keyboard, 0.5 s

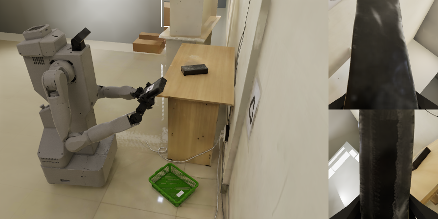R -92 883 1476, 46 -39 80, 70 71 -6, 49. L -139 931 1549, 34 -42 -84, -71 -70 6, 48. Base. Head 0 44. Camera 1707, 0 56 83, 100 0 0

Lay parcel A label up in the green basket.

R> x43 L> a1 r1 z39
